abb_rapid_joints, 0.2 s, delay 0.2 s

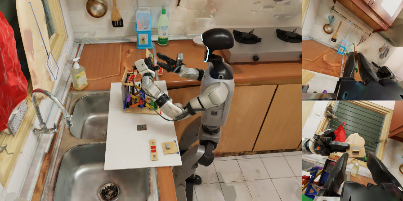R joints 2 -38 10 -38 13 -7 -14, 291 -120 229, 79 28 55, 17 -96 24, 43. L joints -56 15 -7 14 -70 46 -35, 340 -72 256, 15 -95 26, -87 0 48, 5. Camera 143 1033 919, 12 -76 -64, -99 -16 0
T_ROB_R: MoveAbsJ [1.7,-38.1,10.3,-38.4,12.8,-7.0,-13.5], vmax, fine, tool0;
T_ROB_R: g_MoveTo 43.3;
T_ROB_L: MoveAbsJ [-55.6,15.5,-7.2,13.7,-70.0,45.8,-34.7], vmax, fine, tool0;
T_ROB_L: g_MoveTo 4.8;

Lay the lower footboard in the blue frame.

T_ROB_R: MoveAbsJ [2.4,-38.4,10.1,-38.7,12.6,-7.4,-13.2], vmax, fine, tool0;
T_ROB_R: g_MoveTo 44.0;
T_ROB_L: g_MoveTo 0.0;
